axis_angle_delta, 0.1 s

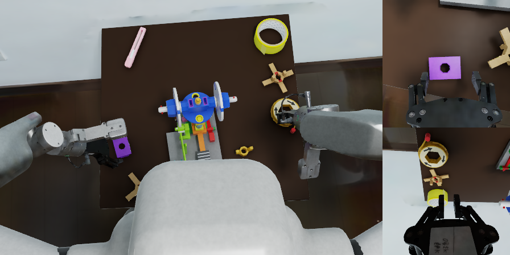R 360 -226 193, 38 5 -92, -12 99 0, 15. L 321 219 66, 14 -50 -85, -97 -25 -2, 68. Camera 10 23 1291, 28 -1 -96, -3 -100 0

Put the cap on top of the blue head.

right position: 0.0 0.0 0.0; gripper: 1.4
left position: 0.6 0.6 -0.2; rotation: 0.48 0.74 0.48 2.0; gripper: 7.0
